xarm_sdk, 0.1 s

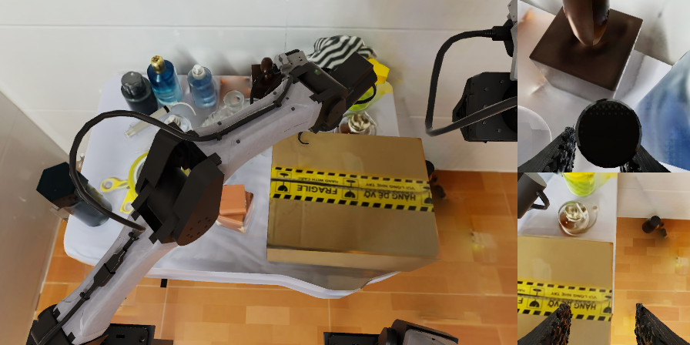R 276 -293 308, 49 1 -87, 2 -100 0, 44. L 476 -74 60, 65 31 -70, 44 -90 1, 29. Camera 15 -42 678, 43 3 -90, 4 -100 -1
right.set_servo_cartesian([276.3, -292.6, 307.8, -179.9, -29.2, 1.0])
right.set_gripper_position(394)
left.set_servo_cartesian([476.2, -74.2, 60.2, 178.8, -45.8, 27.1])
left.set_gripper_position(266)

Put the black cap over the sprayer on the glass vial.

right.set_servo_cartesian([276.1, -292.6, 307.7, -179.9, -29.2, 1.0])
right.set_gripper_position(402)
left.set_servo_cartesian([461.4, -78.9, 85.0, 178.8, -45.3, 26.7])
left.set_gripper_position(273)
